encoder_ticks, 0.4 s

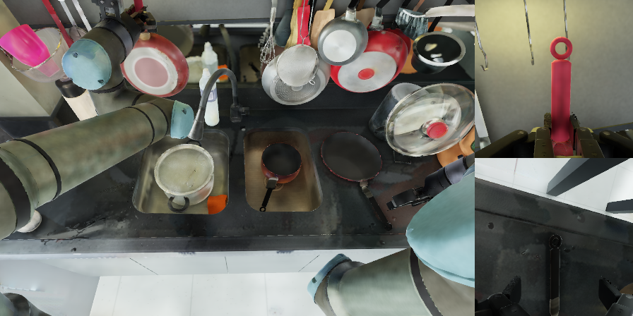R joints 36 -94 130 -116 -80 -67, 345 -471 254, 4 26 -96, -22 94 25, 88. L joints 70 -72 104 -203 -73 184, 759 251 590, 99 -6 -15, -8 -99 -10, 22. Camera 73 3 922, 55 -1 -83, -2 -100 0
2456,984,3524,728,1139,1291,88,2842,1227,3232,-261,1213,4139,22

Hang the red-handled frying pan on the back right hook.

2456,984,3524,728,1139,1291,88,2832,1249,3216,-267,1216,4133,0
